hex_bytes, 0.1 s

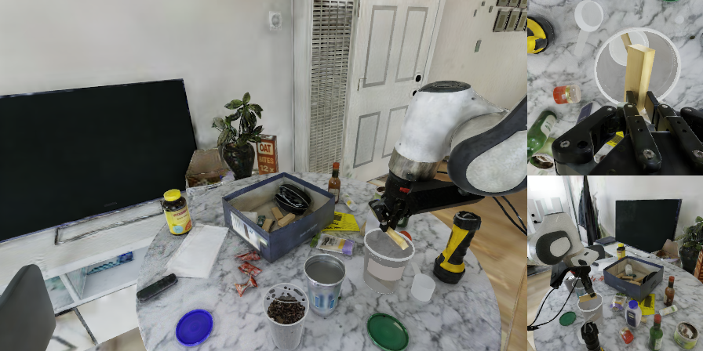R 292 409 505, -3 98 17, -98 1 -20, 18. Camera 591, -2 45 89, 100 5 0

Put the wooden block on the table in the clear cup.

7FE816891800800800FF6
